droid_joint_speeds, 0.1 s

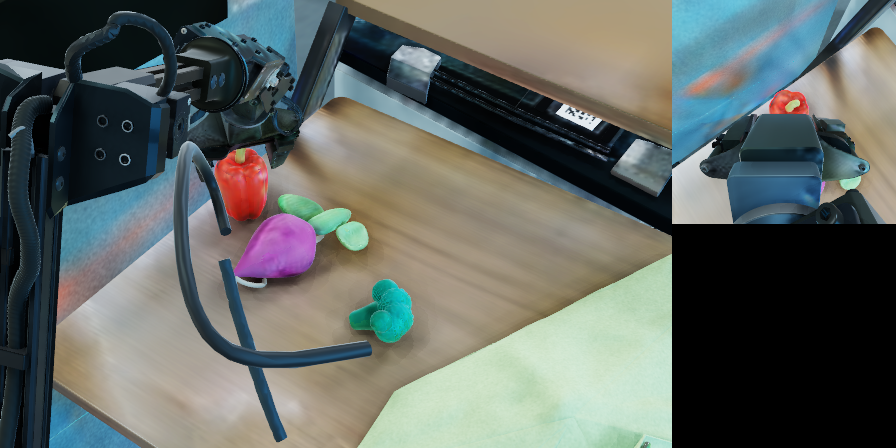R joints 20 24 3 24 40 -52, 395 183 82, 28 38 -88, 81 -58 0, 52. Camera -109 -289 646, 59 43 -68, 59 -81 0

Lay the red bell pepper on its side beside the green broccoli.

[0.00, -0.01, 0.01, 0.00, 0.00, 0.00, 0.00]
